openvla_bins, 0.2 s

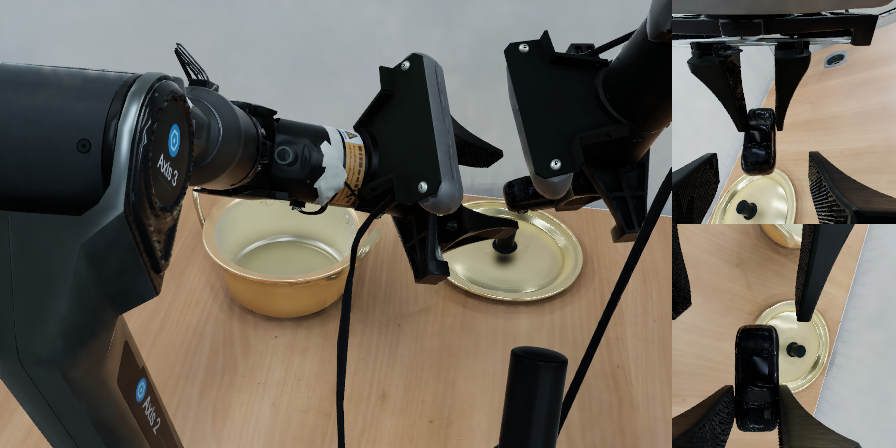R 189 -34 694, -17 43 88, -12 -90 42, 29. L 127 -26 677, 89 12 44, 9 90 -42, 60. Camera 590, 0 -79 -62

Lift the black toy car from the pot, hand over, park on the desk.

128 128 128 128 128 128 0 133 128 130 128 127 129 153
